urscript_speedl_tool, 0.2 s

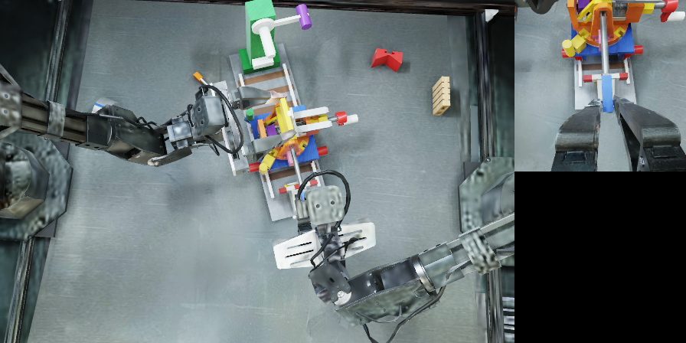R 89 816 141, -16 69 71, 98 -1 22, 10. L 49 771 289, 97 -4 25, -25 0 97, 56. Camera 948, 1 97 25, 100 -1 0

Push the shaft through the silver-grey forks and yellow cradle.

speedl(in_tool([0.014, 0.001, 0.020, 0.00, 0.00, 0.00]), a=5) # right
rq_move(255) # right
speedl(in_tool([0.000, 0.000, 0.000, 0.00, 0.00, 0.00]), a=5) # left
rq_move(197) # left
